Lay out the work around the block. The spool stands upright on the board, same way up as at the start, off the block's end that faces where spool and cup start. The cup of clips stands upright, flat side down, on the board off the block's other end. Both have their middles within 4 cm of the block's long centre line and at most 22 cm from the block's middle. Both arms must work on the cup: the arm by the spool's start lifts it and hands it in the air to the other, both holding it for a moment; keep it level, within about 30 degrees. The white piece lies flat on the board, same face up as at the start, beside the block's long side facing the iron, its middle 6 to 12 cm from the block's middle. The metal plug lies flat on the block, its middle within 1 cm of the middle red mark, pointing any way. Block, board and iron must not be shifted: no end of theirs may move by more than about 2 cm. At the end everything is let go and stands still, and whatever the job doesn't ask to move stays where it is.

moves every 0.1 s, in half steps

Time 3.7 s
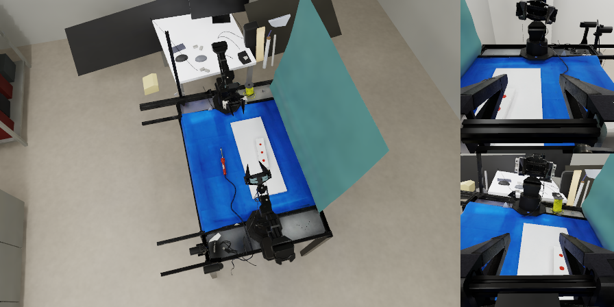C563 R542896435477503597596485523062 L521895518524500403403500476061

R486508498497494497500 L504512499504498507500
R469516498491488493500 L507524496510498515500
R432534490483474485500 L518552497523492531500
R399548483474462480500 L528574495531486544500
R376556468472452474500 L542588505538474556500
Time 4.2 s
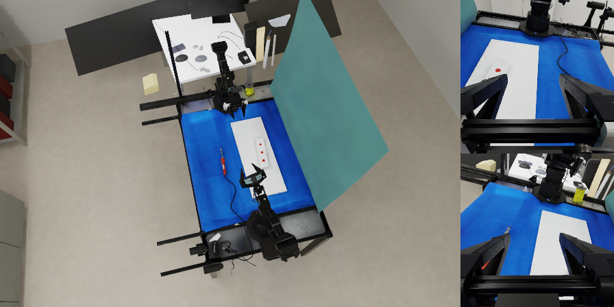C563 R531904432462517591589479541062 L524906518527520406406483470061

R367558455471446469500 L548592513541466563500
R367560434474442466500 L550592528541456563500
R369562418475438464500 L548590538539452561500
R379562398478434461494 L548582551540446552500
R388562386480434459494 L549574557539444548500
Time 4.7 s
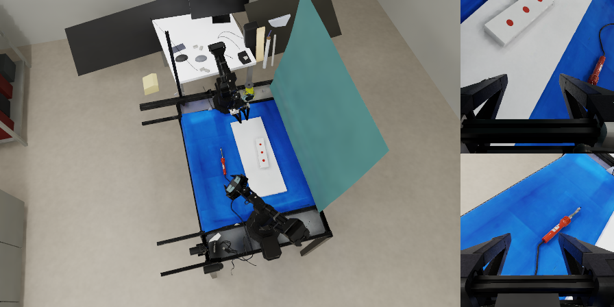C563 R504920414437549560553470580058 L533928525535562430441457432061

R407556379484434460495 L548566567538438542500
R420552374485436463500 L544560574536434541500
R438548363487434463500 L538550581536432535500
R448550351488430459500 L538544587535426532500
R467548342491426458500 L535534593535424524500
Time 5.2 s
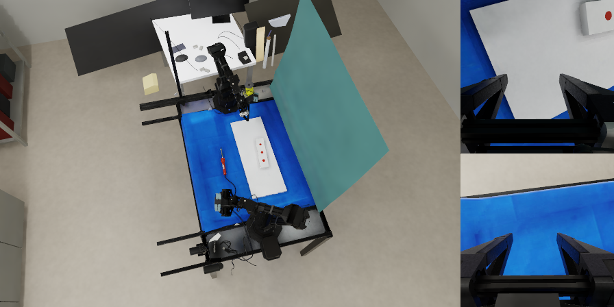C563 R490934384437575519495471596055 L541942543538588471499469405061

R481546337493424459500 L530524595536424520500
R503542339497424460495 L525514598536422514500
R516540343497424460495 L522508600537420510500
R522542367499434466500 L518498600536420504500
R520546391499446475500 L514490599537420500500
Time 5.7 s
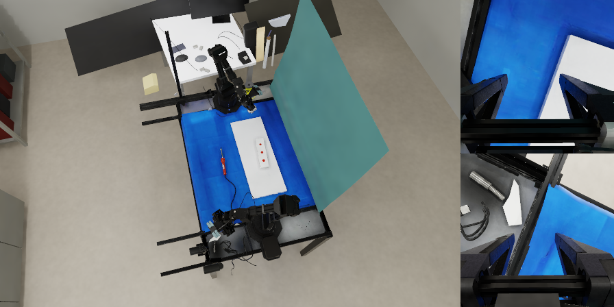C563 R493946352462592489438484577051 L545946564531593517559495419061

R505546431500468485500 L510480600539420494500
R493542459500484494500 L506472597540422490500
R485532479498494499500 L501464594542424484500
R485520488 L498458591545424481500
R492508492 L498462584543434481500
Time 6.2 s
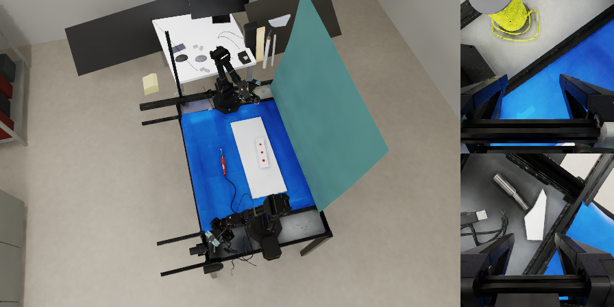C563 R492955345469594485429488570051 L545941584516580558594504468061

R496502493 L497468578539442480500
R498498493 L499488564529460485500
R499498496 L500504554522474489500
R499496496 L497514541512488495500
R499496496 L496516530506494500500
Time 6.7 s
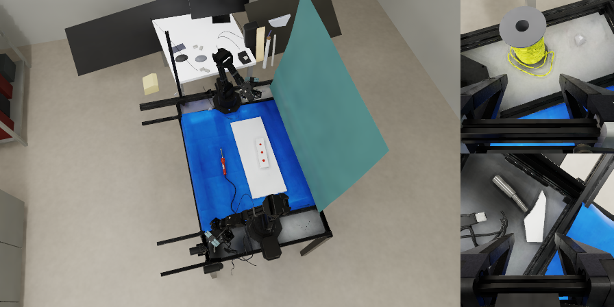C563 R492956345469594484430488570051 L545941595508569572600498491061

R499496496 L496510522
R499496496 L496502515
R499496496 L494498513
R499496496 L495498511
R499496496 L495498509
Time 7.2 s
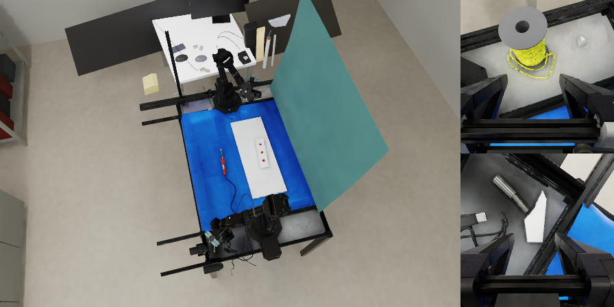C563 R492956345469594484429488570051 L545942596507569572600498492061

R499496496 L495498509
R498496499 L495496509
R498496499 L495498509
R498496499 L495498509
L495496509
R498496499 L495496509
L495498509
R498496499 L495496509
R498496499 L495496509
L495496509
L495496509
L495496509
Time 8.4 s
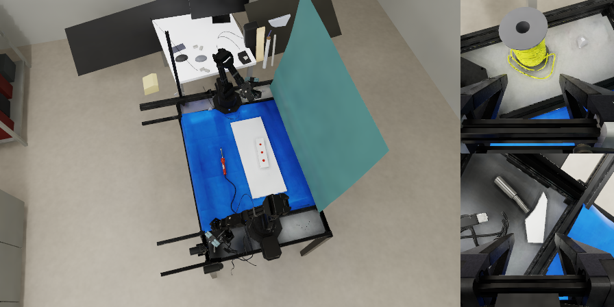C563 R492955345468594484429488570051 L545942596507568573600499492061

L495498509
L498498506
hold
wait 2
R498504499501500502500 L498504508
R499508498 L498510514
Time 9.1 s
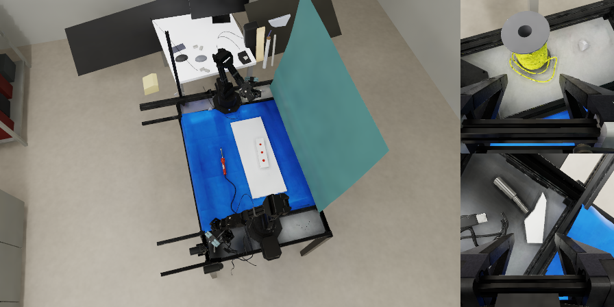C563 R491955345467593484429487569051 L544942598506567574600499493061

R499522496505502504492 L494520528
R502536494507502504492 L494526538
R504542493508500502494 L494532544
R504542495 L496536545
R502538499 L499538541
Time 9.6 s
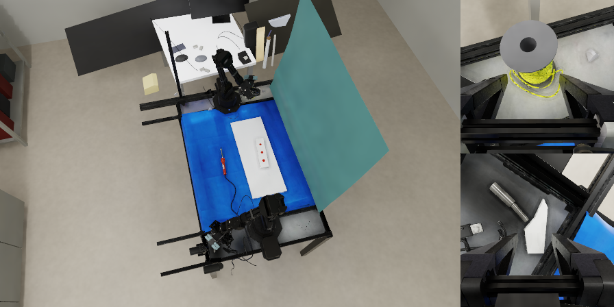C563 R490961343464592488431482570042 L544948606507568573600498493061

R504536501502500499500 L500536539
R506530502 L501534535
R509526498 L499532535
R511522497 L500528529
R514518495 L499524525
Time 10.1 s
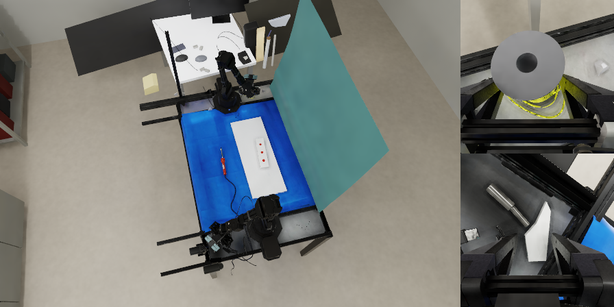C563 R489965342463592488430481569042 L544954613507567574600498493061

R514516495 L498518516
R513512497 L499514512
R513510499 L498510506
R510510501 L497506503
R508508500501500498460 L496502501501500502460
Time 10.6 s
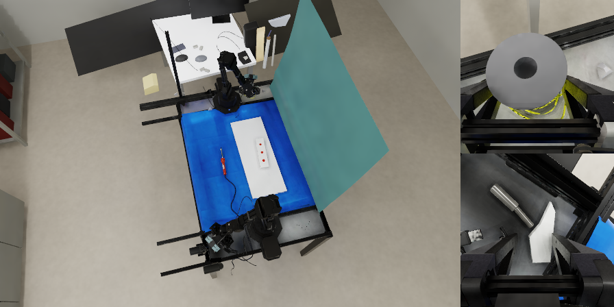C563 R490966342463592488431481570042 L544956615507567573600498492061

R510508501501500498460 L498502501500500500460
R512510501501500496471 L496502501499500502460
R513512504501502496490 L496502499499500502460
R514514508502502494500 L496502501500500500460
R514514508 L496502501
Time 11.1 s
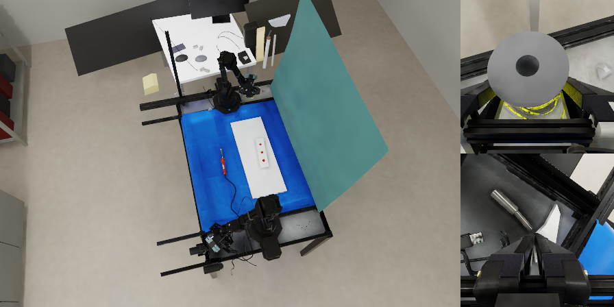C563 R489965341462591488431480569000 L544956615507567574600498492055

R514514508502502494500 L496502501
R514508508 L496496499
R514500508 L499488498
R514480508 L497472495
R513460506 L500460494
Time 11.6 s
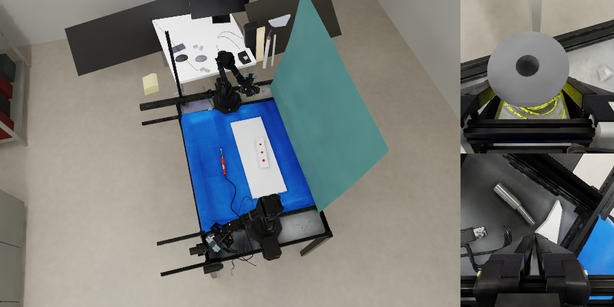C563 R491964341464593488430482569000 L543955615506567574600499493055

R509438507 L508448486
R507426506 L512442478
R507436506 L512450478
R504448507 L512460480
R500472506 L510478486
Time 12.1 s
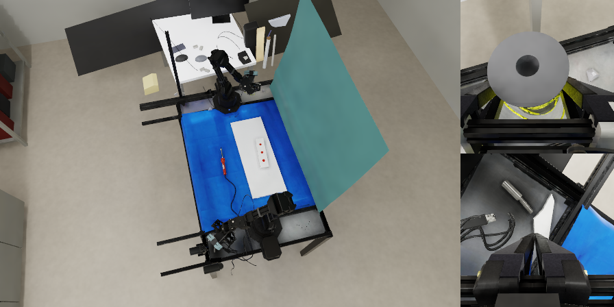C563 R493951342465593488430482569000 L544944613506567574600499493055

R496486505 L511490491
R495496505 L508496492
R495496505 L510496492
R495498505 L508496494
R495498505 L508496494
R495498505 L508496494
R495498505 L508498494
R495498505 L508496494
R495498505 L508498494
R495498503 L507498496
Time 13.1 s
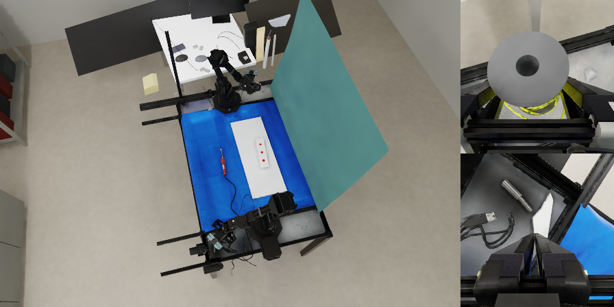C563 R494950342465593489430482569000 L544943613506567574600499493055

R496498501 L507498496
R495498503 L507498496
R497498503 L505498495
R497498503 L505498495
R498500501 L505498495
R496498501 L505500497
R495498503 L505500497
R495500503
R496500501
R496500501
R496498501
R495500503
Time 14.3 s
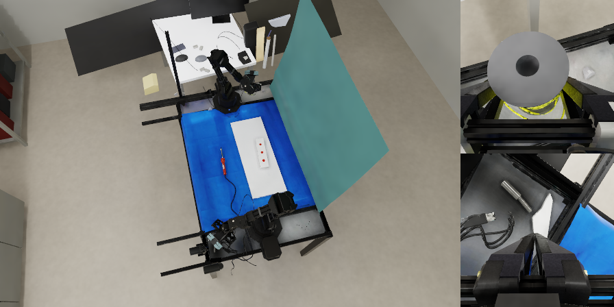C563 R494949342464593489430482569000 L545943612506567574600498493055

R495500503
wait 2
R493500502496512499514
R491500504495524496507
R484502506491544495510
R481504507489556493506
R480506505489562493516
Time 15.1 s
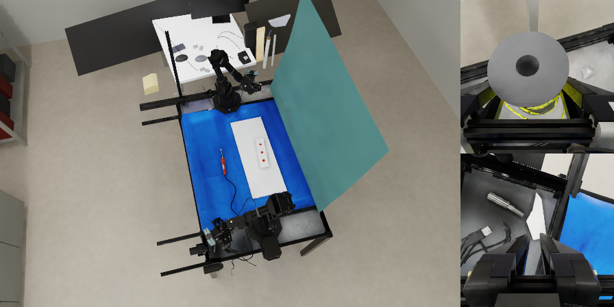C563 R490950344464593494456489589014 L545943612507567574600498492055

R480508505489566493512
R475514499491556495514
R472520496495546496509
R468528487498524499505
R467536483500508500500
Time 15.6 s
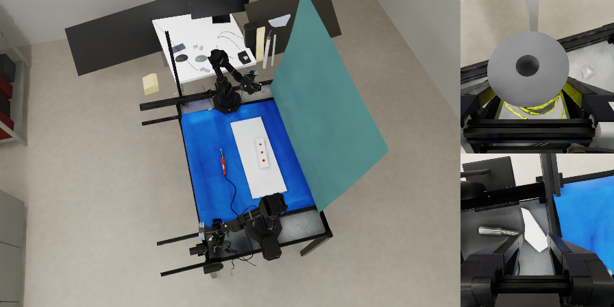C563 R485954344466594501493496600031 L545943612507567574600498492055

R477538485
R484536489
R492528492
R496522493
R499512496
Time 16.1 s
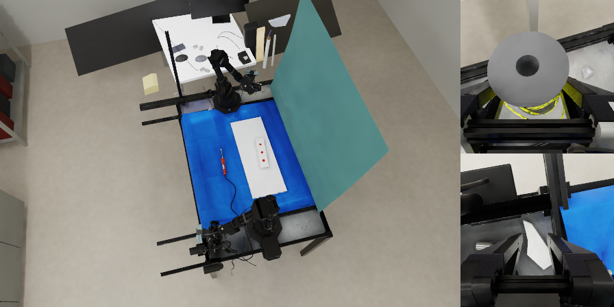C563 R481960343466594502493496600031 L545943612507567574600498492055

R501506496
R504504495
R504502495
R503502497
R504500495
R503500497
R505502495
R503500497
R503500497
R504500495
R504500495
R505502495
R505502497
R505502497
R503502497
R503500497
R503500497
R503502497
R503502497
R505502497
R505502497
R505502497
R505502497
R503500497
R505504495
R503506497
R505512495
R507518496
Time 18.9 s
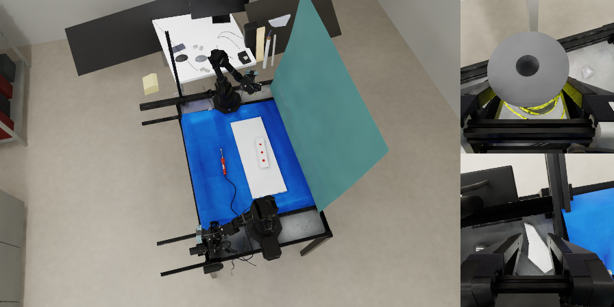C563 R481961343465594501493496600031 L545943612507567574600498492055

R509522496
R512524495
R512522495
R510520494
R511520497
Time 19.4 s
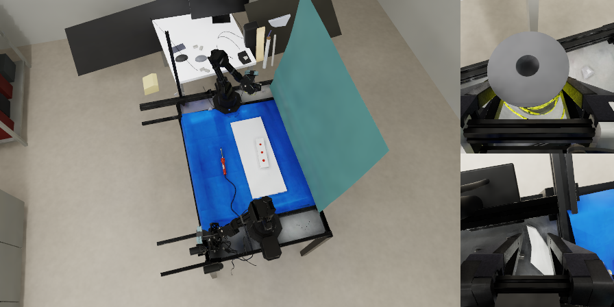C563 R481965342465594501493496600031 L545943612507567574600498492055

R511520497
R509516498
R511514499
R511508499
R511504499
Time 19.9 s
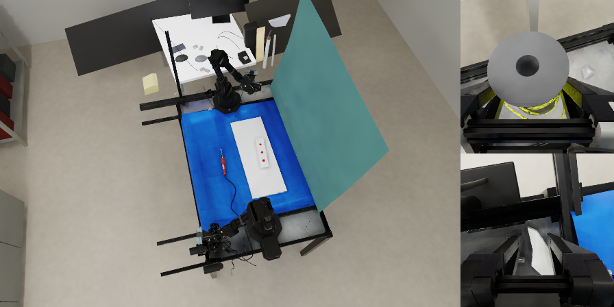C563 R481967342465594501493496600031 L545943612507567574600498492055

R509502498501496498469
R511504499501498498469
R510504501501498498482
R510504501501498498487
R508504500501498498487
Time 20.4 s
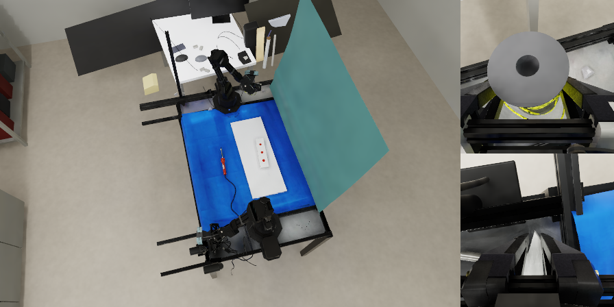C563 R481967341465594501492496600014 L545943612507567574600498492055

R508502500501498498487
R508496502
R510490501
R508466500
R506446500
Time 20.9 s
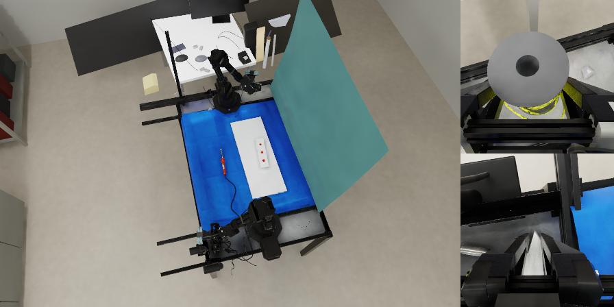C563 R482964342467594501491495600014 L545943612507567574600498492055

R504428499
R507420498
R507430496
R505444495
R504468495
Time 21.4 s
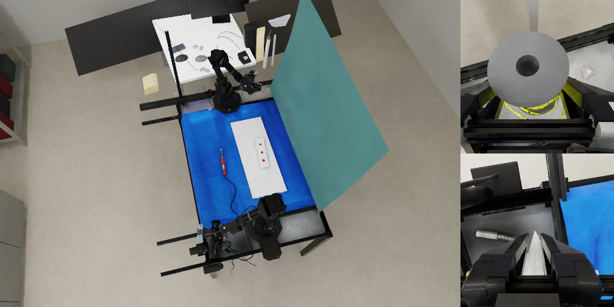C563 R484952342467594502492496600014 L545943612507567574600498492055

R501484496
R497490495
R499492496
R497492495
R497492495
R497492495
R499494496
R499494496
R499494496
R499494496
R497492495
R499494496
R499496496
R499496496
R499496496
R499496498
R499496498
R499494498
R499494498
R499496498
R497496497
R499496498
R499496498
R499498498
R501494513499504502490 L513498491500508500490
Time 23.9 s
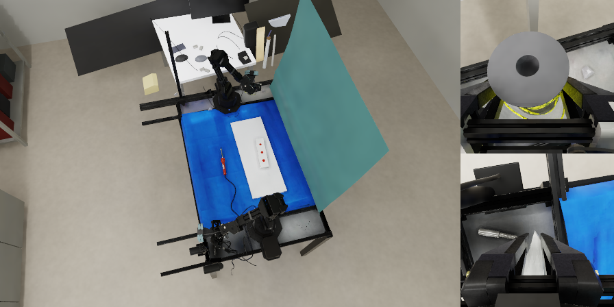C563 R484950342467594501492496600014 L545943612507567574600498492055

R502488530499510502490 L525498484500516500490
R509480571501524504490 L557498458500536500490
R519480611501536504490 L580498435500550500490
R531478643501550504490 L595496402500568500490
R539478658501558504490 L599494382500576500490
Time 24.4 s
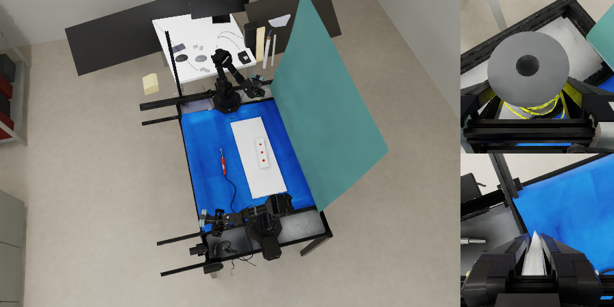C563 R486945361463593509516496599014 L559943599530567568592499460055

R548482665499562504490 L587494364498582499490
R550486663499564502490 L575494357498582499490
R557490663501564498490 L553494346498582499490
R560492660499564496490 L538494340499582498490
R560490660499562498490 L514492330499584498490
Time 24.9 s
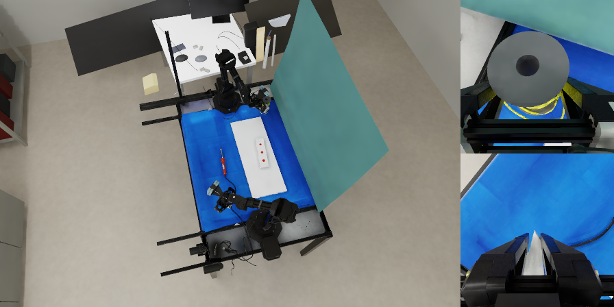C563 R497941397471592526560496580014 L572942567564567537551499414055

R562492658499562498490 L494492324499588498490
R567494657497560495490 L470492330498586499490
R570496654497556495490 L455490340498584499490
R579500659495554496490 L450498366498572499490
R586502663495554496490 L448504388498560499490
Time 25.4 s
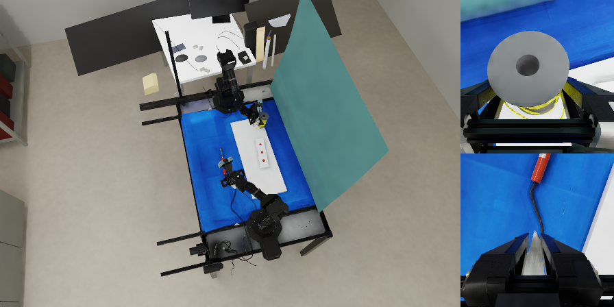C563 R512940431487593533588496547014 L564942534574567494492500400055

R591504660497550497490 L462516427498540499490
R591506652497544497490 L475524454498524499490
R595508644498540499490 L489522480498510499490
R598510641500538500490 L493520494
R601516631500534500490 L496510499
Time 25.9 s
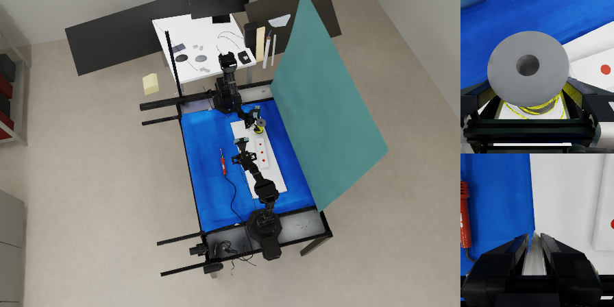C563 R532943463499594533599495516014 L560946525572567483479499402055

R599520623502530501490 L498504501
R580530595502522501490 L496502501
R563540573502516501490 L497502503
R535542545504508501490 L497502503
R518544526 L497500503
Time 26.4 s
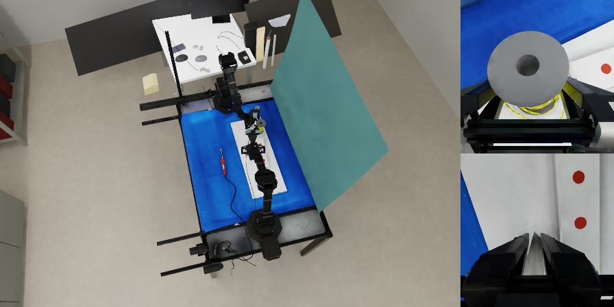C563 R546952480504594533600495502014 L560946525572567483478499402055

R510530515 L496500501
R509522507
R506510502
R507506498 L497502503
R509500498 L497502503
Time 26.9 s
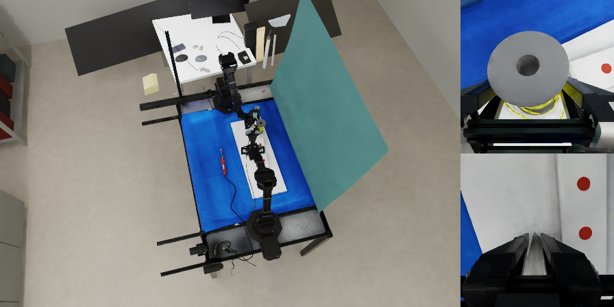C563 R546956482503594534600496503014 L560946525572567483478499402055

R507500496
R507500496
R509498498
R509500496
R509498498
R507498498
R509498498 L499496498
R509498498
R507500496
R507498498
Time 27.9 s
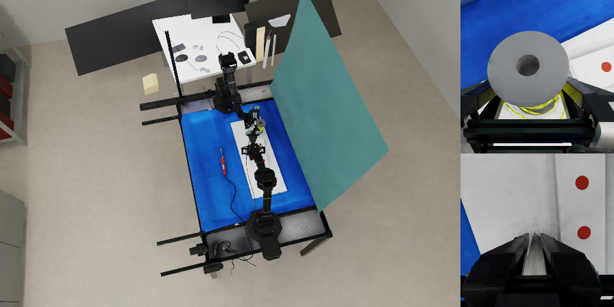C563 R547956482503594534600496502014 L560947525572567483478499402055

R502496499
hold
R502496501
R502496501
hold
R502496501
R502496501
hold
R500496500
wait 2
R500496500
R500500494500498500490 L499504496
R498504491 L498506493500502500490
R498510485499496502490 L497512489
R498512485 L495518486500504500490
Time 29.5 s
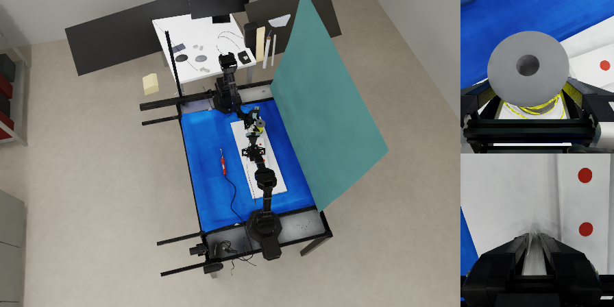C563 R547959479503594533600495504014 L559947525572567482477499403055

R499514489 L497524487
R499514496 L498524491
R498514499 L499522496
R500516500 L500518500
R501510498 L500510500
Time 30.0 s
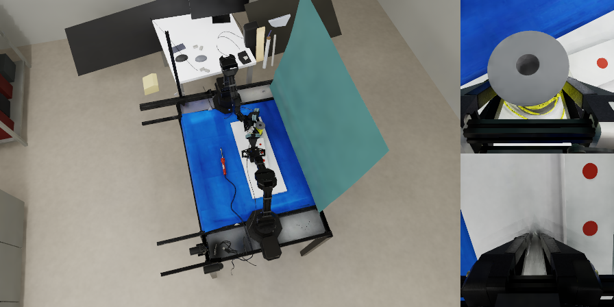C563 R547960479502594535600496505014 L559950523572566480476498403055

R501504496 L497506503
R501504496498500499514 L497508503501500502514
R501504498498500499511 L497508503501500502507
R501504498498500499508 L497506503502500501506
R499504498 L498506506
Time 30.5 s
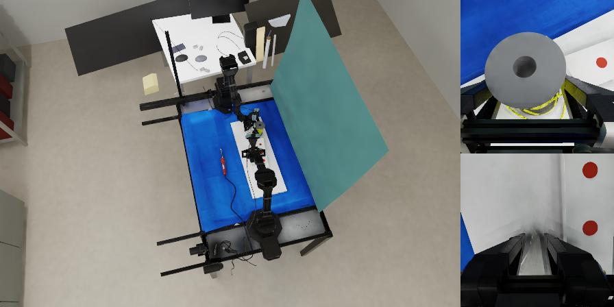C563 R547961479502594534600496505023 L559950523572566480476498403061

L499506504
L501508504
L501508504
L498508506
R500492500 L494502507
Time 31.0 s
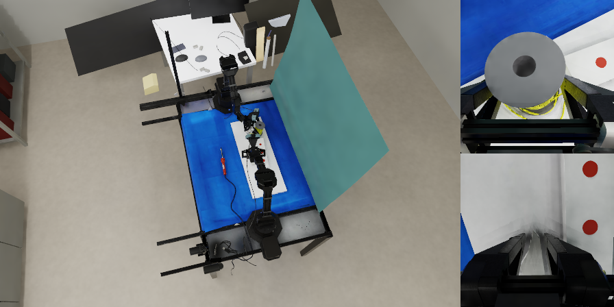C563 R547961478502594534600496505023 L559950522572566480475498403061

R499484498 L490496508
R498462493 L477484508
R494440492 L468476510
R484426475 L449462511501502502500
R472424457 L435454511503506503500
